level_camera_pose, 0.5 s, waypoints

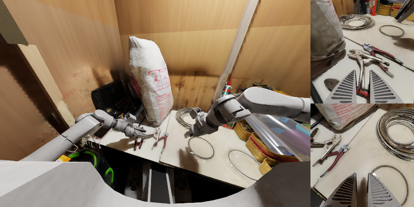R 217 467 386, -12 91 40, 96 0 28, 31. L -76 530 461, 70 66 26, 35 0 -94, 36. Base. Camera 587, 0 50 87, 100 0 0
R554617347488591540596500528031 L481633365570566526535500406036 B500500500

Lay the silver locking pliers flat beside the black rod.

R554617347488591540596500528032 L486639368569567526535500407038
